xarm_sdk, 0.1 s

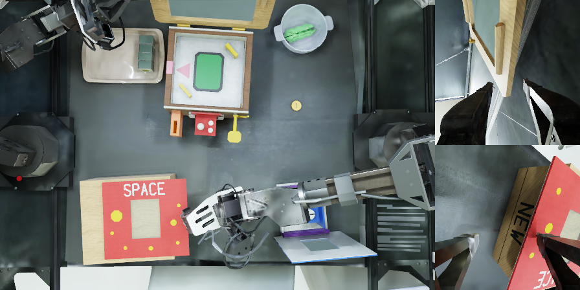R -146 44 111, -21 48 -85, -33 78 52, 64. L 319 164 280, 36 -92 16, 91 31 -28, 35. Camera -10 6 886, 3 -2 -100, -1 -100 2
right.set_servo_cartesian([-146.0, 44.5, 110.8, 148.5, -0.1, -156.9])
right.set_gripper_position(850)
left.set_servo_cartesian([318.9, 164.0, 279.8, -60.3, 71.4, -130.2])
left.set_gripper_position(458)

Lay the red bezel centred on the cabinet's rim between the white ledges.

right.set_servo_cartesian([-147.0, 46.3, 117.2, 147.7, -0.2, -157.1])
left.set_servo_cartesian([319.0, 164.1, 279.8, -60.3, 71.4, -130.1])
left.set_gripper_position(466)
